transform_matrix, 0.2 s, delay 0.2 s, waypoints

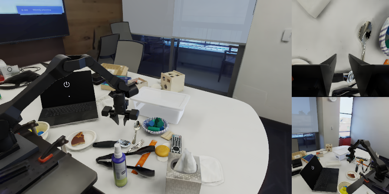R 458 -127 59, 9 6 -99, 34 -94 -2, 31. Camera -146 -633 616, 77 45 -45, 51 -86 0
matrix: 0.936 0.339 0.091 0.458 0.335 -0.941 0.055 -0.127 0.105 -0.021 -0.994 0.059; gripper: 0.031

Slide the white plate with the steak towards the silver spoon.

matrix: 0.967 0.249 0.054 0.400 0.247 -0.968 0.046 -0.068 0.063 -0.031 -0.998 0.069; gripper: 0.030
